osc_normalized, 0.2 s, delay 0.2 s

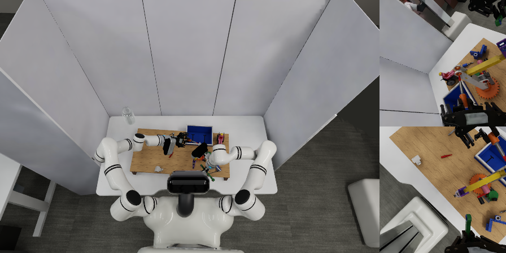R 237 -107 272, 7 9 -99, 71 -71 -2, 7. L 428 0 280, 28 -79 -55, -63 28 -72, 13. Camera -162 13 1510, 48 -2 -87, -1 -100 2

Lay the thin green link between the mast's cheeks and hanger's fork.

[0.045, 0.018, 0.048, -0.050, -0.022, 0.220, 1.00, 0.000, 0.000, 0.000, 0.000, 0.000, 0.000, 1.00]
